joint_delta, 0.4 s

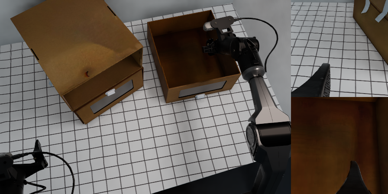R joints -7 118 -106 8 45 -12, 553 -353 172, 60 -3 -80, 2 -100 5, 52. L joints 0 50 -43 -1 28 1, 288 316 271, 86 6 -51, 6 -100 -2, 100. Camera 85 11 968, 37 -8 -92, -22 -98 0

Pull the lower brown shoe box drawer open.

R566451543454501550501 L500500500500500500499
